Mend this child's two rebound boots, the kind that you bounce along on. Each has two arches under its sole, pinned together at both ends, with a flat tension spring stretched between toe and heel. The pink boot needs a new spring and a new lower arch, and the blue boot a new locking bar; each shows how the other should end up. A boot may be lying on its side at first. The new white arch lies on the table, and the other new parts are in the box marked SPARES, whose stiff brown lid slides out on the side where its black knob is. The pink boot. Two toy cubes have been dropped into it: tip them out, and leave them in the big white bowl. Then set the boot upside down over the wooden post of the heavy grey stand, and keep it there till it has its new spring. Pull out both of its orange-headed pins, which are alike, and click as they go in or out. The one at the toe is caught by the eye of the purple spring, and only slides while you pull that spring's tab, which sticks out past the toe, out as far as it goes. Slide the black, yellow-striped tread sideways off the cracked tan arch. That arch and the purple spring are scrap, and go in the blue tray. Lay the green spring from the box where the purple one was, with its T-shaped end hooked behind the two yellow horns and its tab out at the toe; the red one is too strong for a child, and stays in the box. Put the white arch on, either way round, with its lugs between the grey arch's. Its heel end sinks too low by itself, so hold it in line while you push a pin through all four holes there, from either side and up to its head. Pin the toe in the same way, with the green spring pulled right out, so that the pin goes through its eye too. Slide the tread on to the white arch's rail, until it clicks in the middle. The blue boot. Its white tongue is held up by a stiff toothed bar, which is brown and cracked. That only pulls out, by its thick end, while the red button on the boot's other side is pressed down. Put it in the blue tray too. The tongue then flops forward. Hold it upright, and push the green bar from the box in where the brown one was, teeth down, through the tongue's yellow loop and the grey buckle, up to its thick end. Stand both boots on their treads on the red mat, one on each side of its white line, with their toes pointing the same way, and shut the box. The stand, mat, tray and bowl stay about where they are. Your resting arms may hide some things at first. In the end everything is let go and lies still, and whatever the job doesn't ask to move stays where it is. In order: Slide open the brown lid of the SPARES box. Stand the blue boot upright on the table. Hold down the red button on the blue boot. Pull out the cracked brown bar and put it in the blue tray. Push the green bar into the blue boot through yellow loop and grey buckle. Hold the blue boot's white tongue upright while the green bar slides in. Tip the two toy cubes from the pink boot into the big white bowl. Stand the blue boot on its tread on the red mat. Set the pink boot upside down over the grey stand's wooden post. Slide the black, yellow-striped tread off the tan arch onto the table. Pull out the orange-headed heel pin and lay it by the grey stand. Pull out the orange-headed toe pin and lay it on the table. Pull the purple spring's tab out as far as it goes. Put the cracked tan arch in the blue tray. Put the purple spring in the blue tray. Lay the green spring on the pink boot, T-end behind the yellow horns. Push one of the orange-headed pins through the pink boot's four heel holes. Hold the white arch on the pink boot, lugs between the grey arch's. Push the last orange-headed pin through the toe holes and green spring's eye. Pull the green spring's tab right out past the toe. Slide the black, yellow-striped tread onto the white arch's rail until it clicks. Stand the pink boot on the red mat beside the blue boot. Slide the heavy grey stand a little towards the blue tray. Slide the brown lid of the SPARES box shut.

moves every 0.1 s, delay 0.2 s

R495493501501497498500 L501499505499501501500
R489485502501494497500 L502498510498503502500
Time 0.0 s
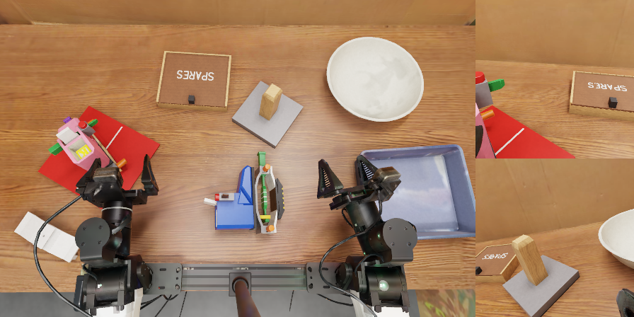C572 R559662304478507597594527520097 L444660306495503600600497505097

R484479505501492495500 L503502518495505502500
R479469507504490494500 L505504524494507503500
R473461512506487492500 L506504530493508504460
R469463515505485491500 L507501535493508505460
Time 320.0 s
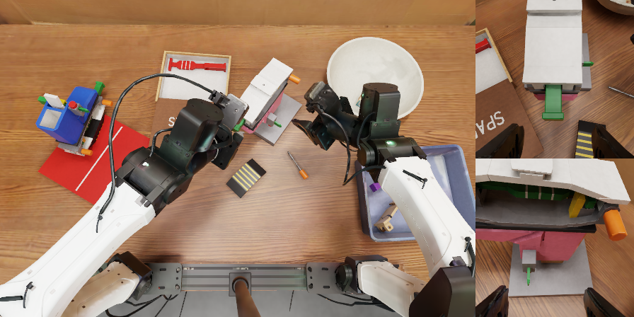C572 R545667330445558560563482575052 L503651317546563563581499442043

R533544469491522492500 L496516498
R534545469490522492500 L495515498
R534545469489521491500 L496515498
R534545469487521490500 L496511499
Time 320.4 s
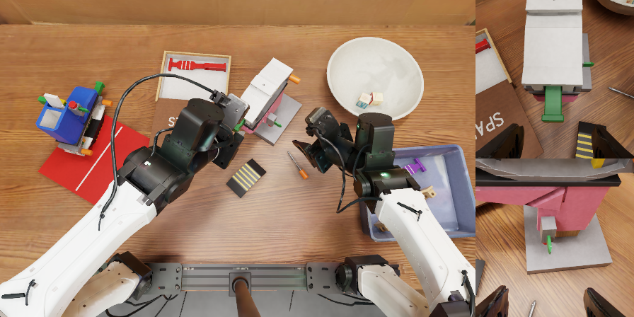C572 R546674321450560562569485570052 L503652317546563563581499442043

R533545468486521490500 L498507500
R533546467483520489500 L499503500
R534546467482520489500
R532538476486517489500
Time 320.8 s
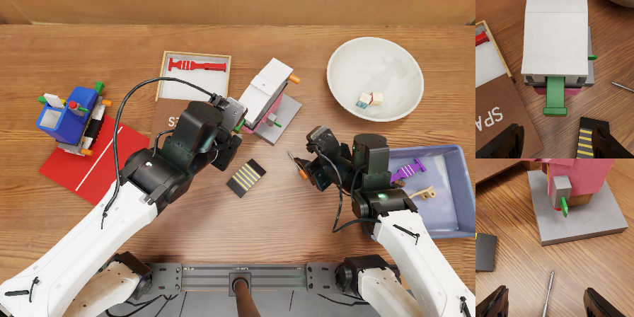C572 R548682309456567559576492565052 L502655317545565562582499442043

R530533479485516488500
R528531479482515486500
R527532483484514486500
R526527492490512487500
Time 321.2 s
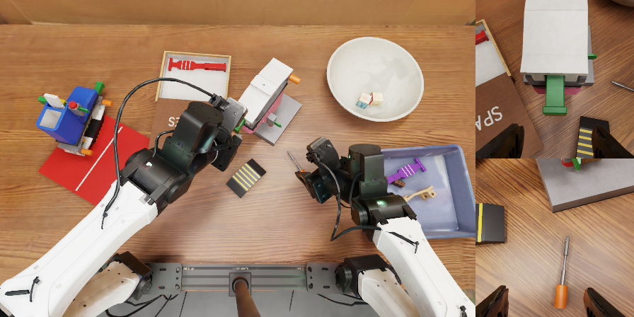C572 R549687302460576552579500561052 L502655317545565562582499442043

R526523496494511488500
R525522496495510489500
R524521496496509489500
R524520498497509488500
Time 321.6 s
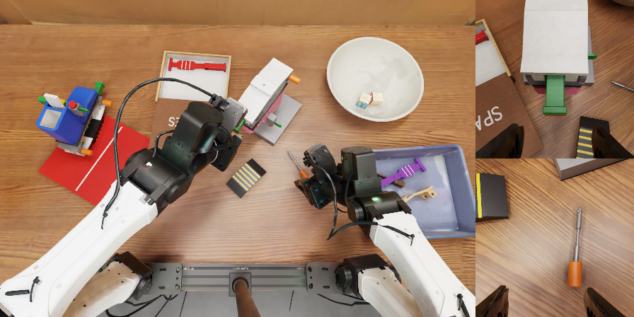C572 R550692299463582544581505559052 L502655317545565562582499442043

R524520500497509488500
R524520502498509488500
R524519504499509488500
R524517502499509488500
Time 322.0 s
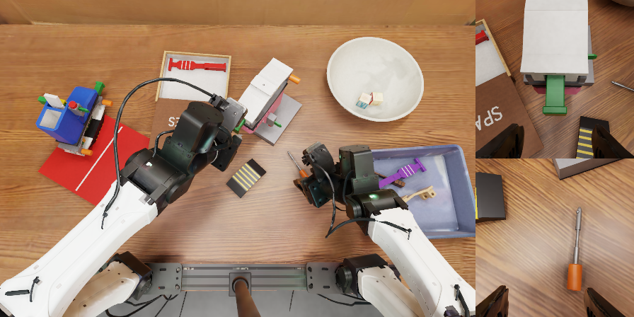C572 R550693300463582543581505559052 L502655317545565562582499442043

R524516498498509488500
R525515497498509489500
R525514497498509489500
R525514497498509489500
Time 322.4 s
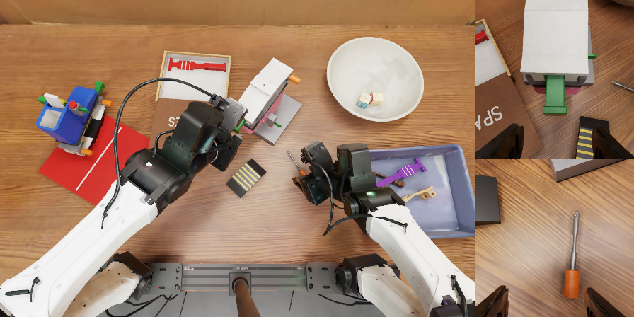C572 R549694301464582544581504559052 L502655317545565562582499442043

R525514497498509489500
R524514497498508489500
R520513495498507491500
R517511495498505492500
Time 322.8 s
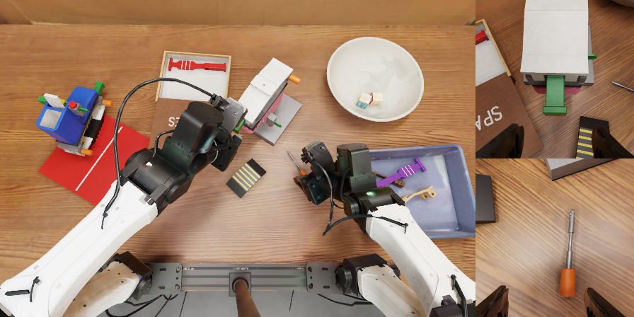C572 R551695301467583545582502557052 L502655317545565562582499442043

R513507497499504494500
R508503500500502496500
R504501500
hold
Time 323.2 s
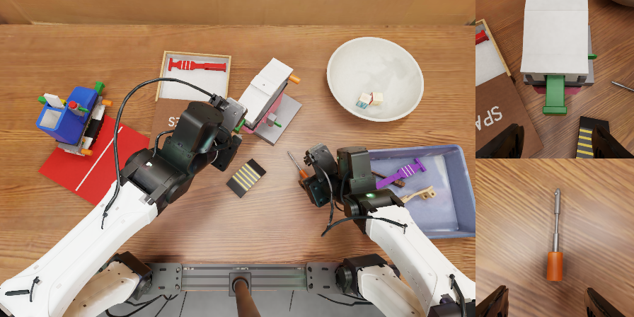C572 R555697300474586544585498553052 L502655317545565562582499442043

hold
hold
hold
R499507500499500500500
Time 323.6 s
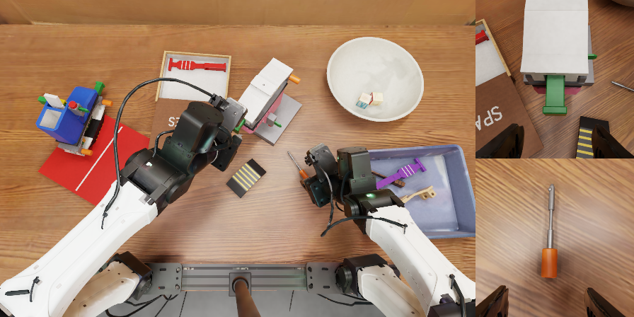C572 R555697300476586544585497553052 L502655317545565562582499442043

R500514500497501500500
R499519503497501500500
R498519505
R497516505
R497513504
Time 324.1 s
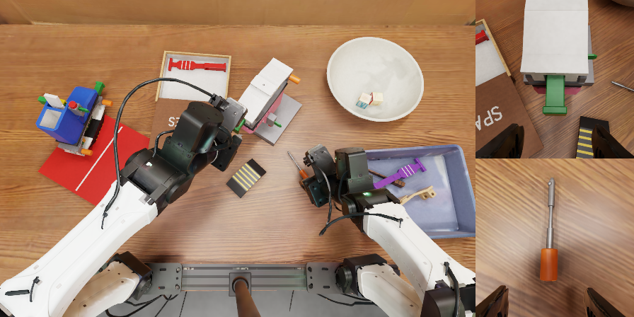C572 R555701300476587543585497553052 L502655317545565562582499442043

R497510503
R497508504
R496507505500501501500
R495507506501500501500
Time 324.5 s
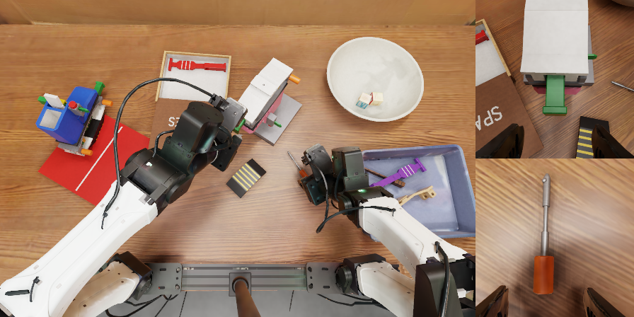C572 R555704302477587543585497552052 L502655317545565562582499442043

R494507506
R495507503
R495505501
R495502501
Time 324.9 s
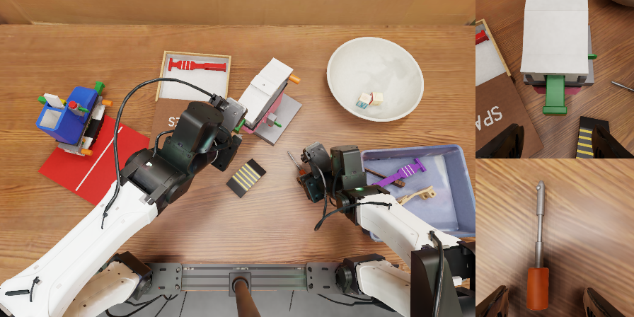C572 R555706304476586544586497551052 L502655317545565562582499442043

R495501501
R495501501
R496501501
R497501501
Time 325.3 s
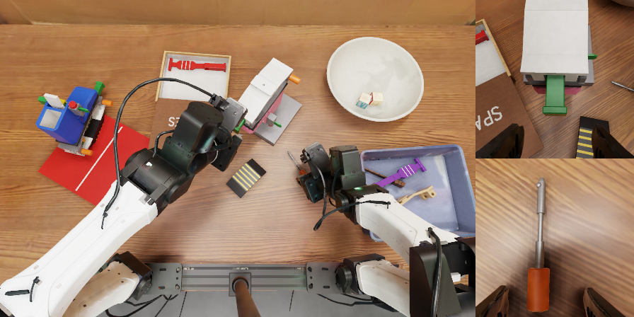C572 R555707304476587544586497551052 L502655317545565562582499442043

R498501501
R498500501
hold
hold
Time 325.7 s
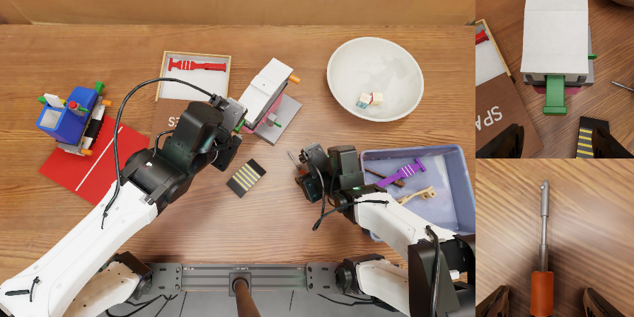C572 R554707304476587544586497552052 L502655317545565562582499442043

R500500501500500500460
R500500501500500500460
R499500500500500500469
R501500500500500500486
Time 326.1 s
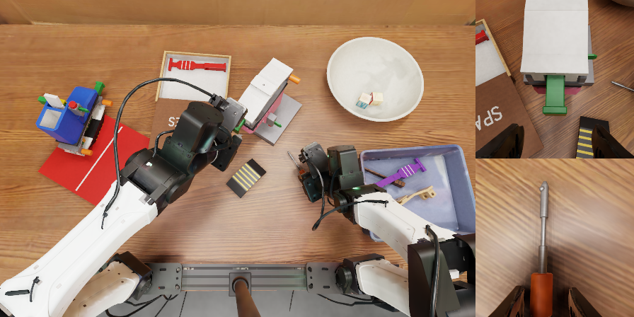C572 R553707304475586544585498552014 L502655317545565562582499442043

R501500500500500500488
R501500501500500499488
R501500501500500499488
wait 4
R500490507503500500490
R499479513506500501490
R496469513506499502490
R492460512507498504490
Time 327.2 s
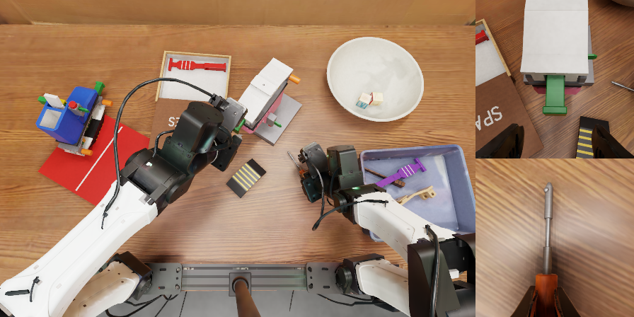C572 R553707304475587543585498552013 L502655317545565562582499442043

R490450515506494507490
R489445514504490510490
R484443513501485514490
R480442512499481517490
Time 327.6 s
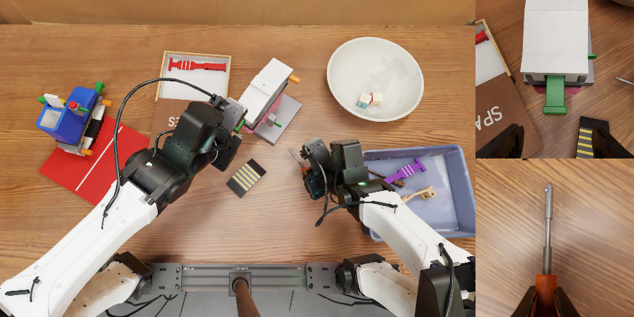C572 R553697304474588540585501553013 L502655317545565562582499442043

R476441511498479519490
R474442510497479520490
R473442508497479522490
R473440509498479523490
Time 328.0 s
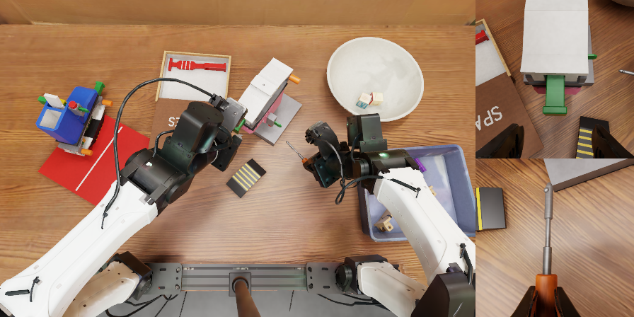C572 R550684306459587527577517562013 L502655317545565562582499442043

R474440508497481524490
R475440508496482524490
R476457509499488517490
R479473510503492511490
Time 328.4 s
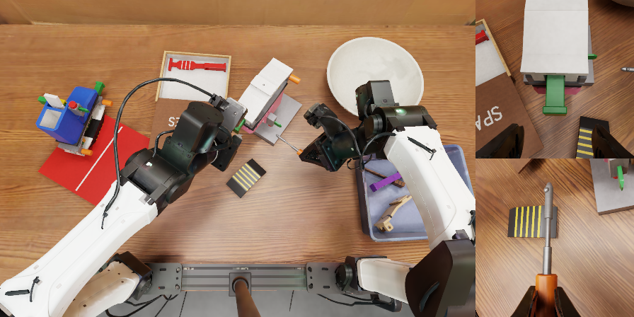C572 R545669306441581506560539570013 L502655317545565562582499442043

R483484505502496506490
R485488502500497504490
R487491503500498504490
R488493503501499503490
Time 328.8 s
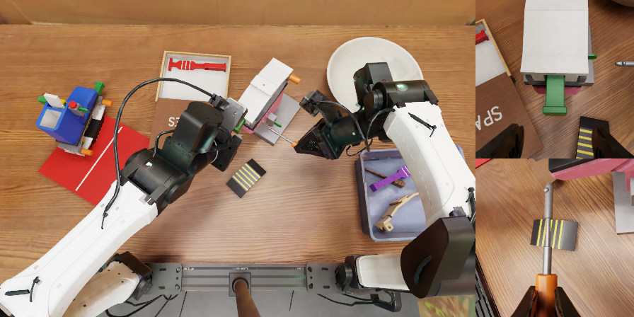C572 R540663309436576500552544573013 L502655317545565562582499442043

R488495504
R490495503
R493495504
R495495502
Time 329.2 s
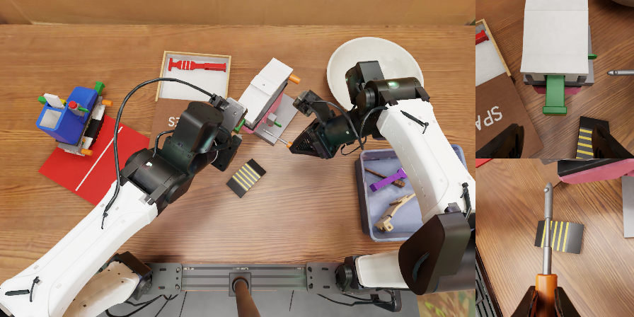C572 R538664309436576497551545573013 L502655317545565562582499442043

R495494502
R495494502
R496494501
R496495501
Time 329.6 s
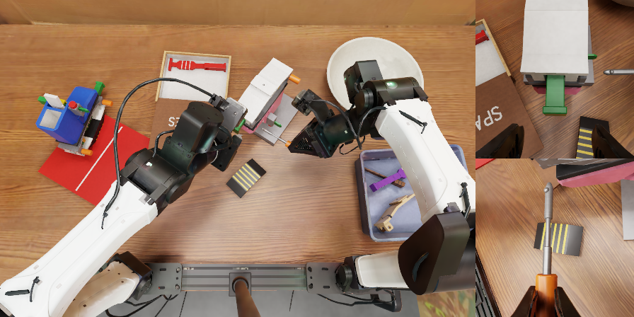C572 R537664309436576498551545573013 L502655317545565562582499442043

R497495501
R498495501
R499496500
R499497500
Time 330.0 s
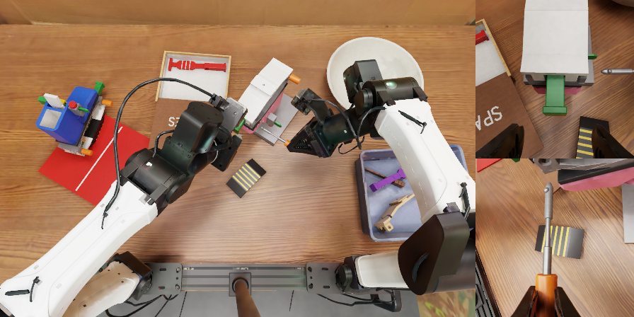C572 R537663310434575498551546573013 L502655317545565562582499442043

R500497501
R500498501
R500498501
hold
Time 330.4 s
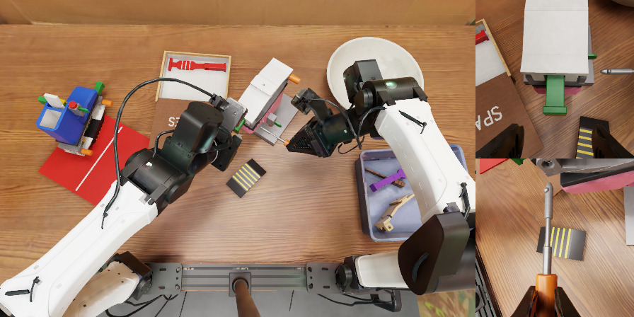C572 R536663310434575498550546573013 L502655317545565562582499442043

hold
R497500500500501501490 L501503503
R493502501501502502490 L502506505499500499500
R494502500 L503510509
R497503495 L505513509
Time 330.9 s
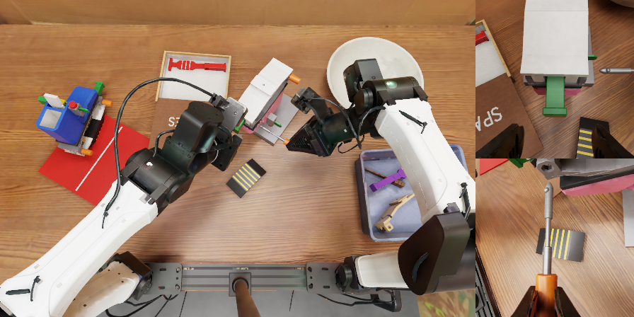C572 R536663311433574500550545574013 L502655318545564562582499442043

R500504492 L504510506
R500505493 L504510504
R501505493 L504507505
R501505494 L505508506
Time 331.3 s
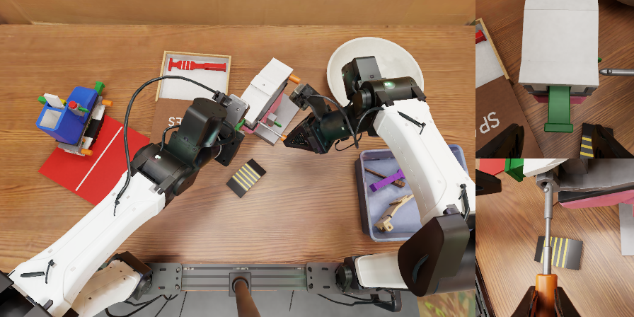C572 R535662312432574501550545574013 L504659320545565562582498443043

R500504496 L504508505
R500502498 L503506504
L504505504
L504505505
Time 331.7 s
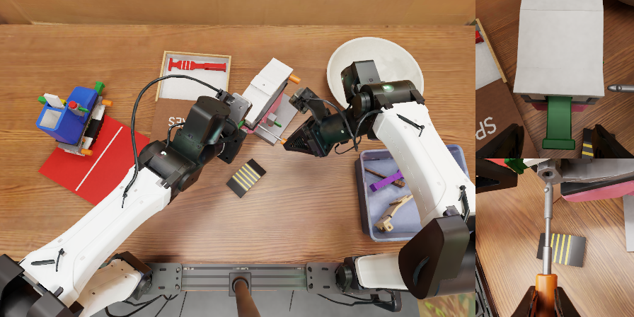C572 R535663310432574500551546573013 L505661322545565562582498443043

L504504504
L503502503
L502499502
L502498501
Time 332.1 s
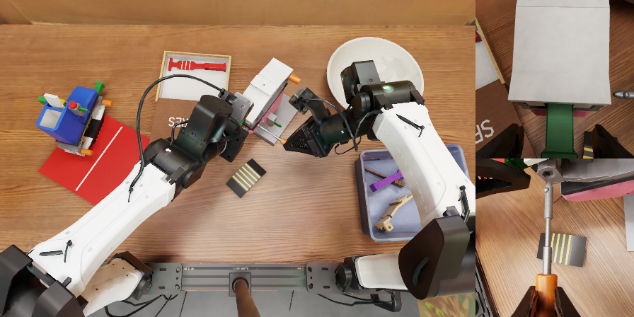C572 R535663310432574500551546573013 L506663324544565561582498443043

L502498501
L502498501
L502498501
L501499501
L501498501
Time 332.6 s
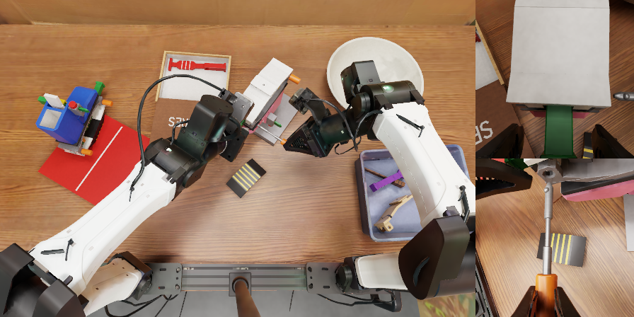C572 R535663310432574500551546573013 L506663324545565561582497443043

L501498501
L501498501
L501498501
L501498501
L501498501
L501497501
L500498501
L500497501
L500498501
L500498501
L501498501
L500498500
L500498500
L501498500
L500498501
L500498500
L500498500
L500498500501500500460
L500498500501500500460
L500498500501500500481
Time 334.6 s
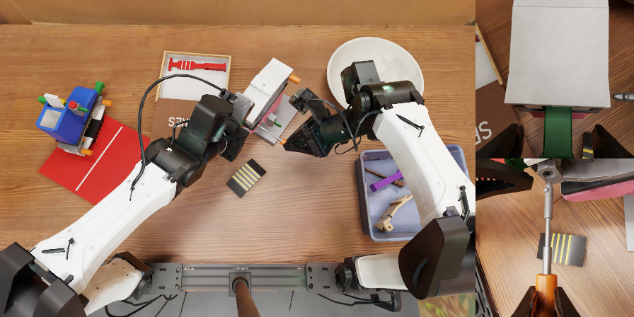C572 R535663310432574500551546573013 L506663324545565561582497443031

L500498500501500500482
L500499500501500500482
R498500501 L497496495
R496500503 L494494491502499499490
R496500503 L493494490
R498500502 L492501487
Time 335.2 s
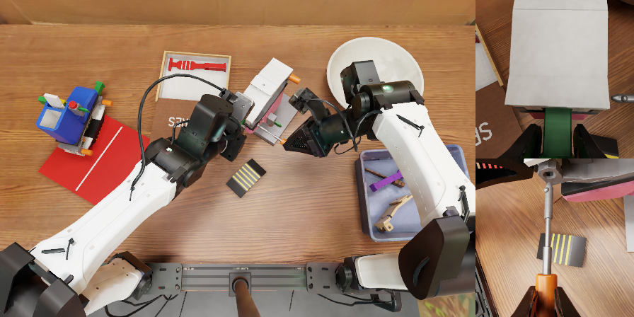C572 R534663310432574500550546573013 L506662324545565561582497442020

R499500503 L492506487498500501490
R499500503 L493506488
R499500503 L493508488
R500500503 L491509486497500502490
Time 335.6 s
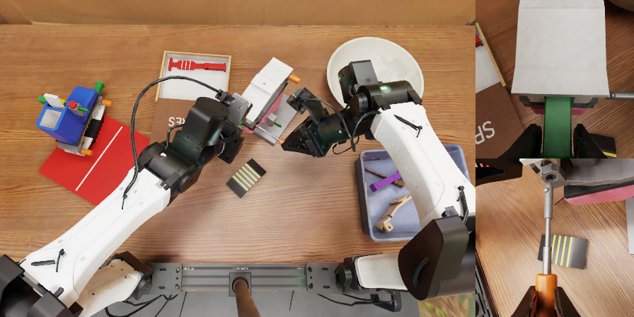C572 R534663310432574500550546573013 L505660323546563562582497442020

R500500503 L490510486497500502490
R500500503 L492514488496499502490
R500500503 L493517490496499503490
R500500503 L493518490495499503490
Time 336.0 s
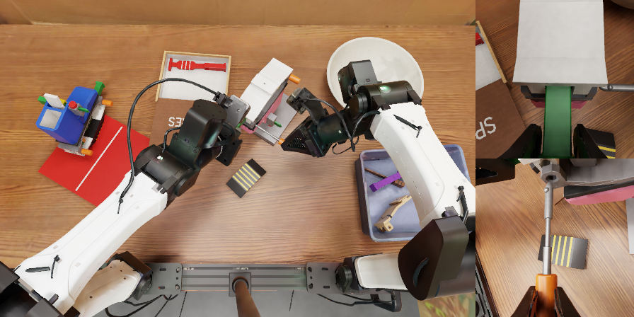C572 R533663310432574500550546573013 L504660321546563562582497442020

R500500503 L494518490495500503490
R500499502 L494518490496500502490
R500499502 L494517490496500502490
R500499502 L493518490495499503490
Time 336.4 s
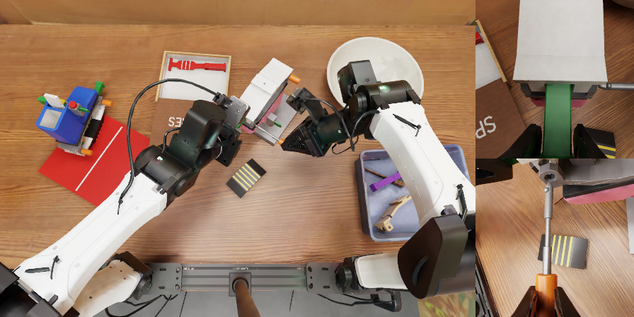C572 R533664310432574500550547573013 L504660321546563562582498442020

L493517491495499503490
L494517491495499503490
L494517491496500503490
L495516493496500502490
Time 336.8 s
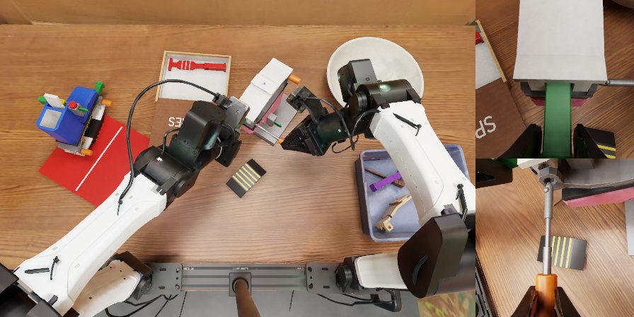C572 R533663311432574500550546573013 L504660321546563562582498442020

L498509496497500501490
L499504499
L499504499
L499503499
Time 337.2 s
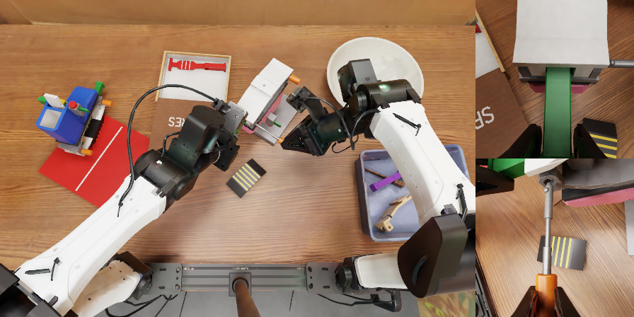C572 R533663311432574500550546573013 L503663319545565561582497442020

L499503499
L499503499
L499503500
L499503499
L499503499
L499503500
L499503500
L499502500
L499503500
L500502500
L500502500
L500502500
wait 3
R498500501
R495501503501499501490
R493501504
R493500503
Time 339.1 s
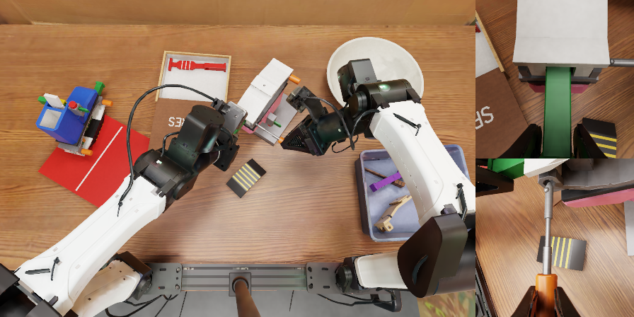C572 R533663311432573501550546573013 L503664319545566560582497442020

R492498504
R491498504
R490499506500501500490
R491500507500501499490
